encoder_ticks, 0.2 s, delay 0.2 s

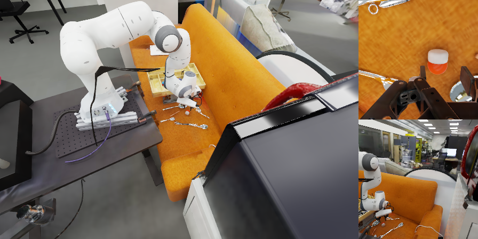R joints -3 76 1 -102 -21 178 -25, 509 21 68, 0 0 -100, -66 75 0, 49. Camera 78 -663 1038, 27 52 -81, 89 -46 0
2016,2916,2056,891,1810,4070,1763,49

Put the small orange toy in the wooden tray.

2013,3012,2059,996,1814,4061,1757,49
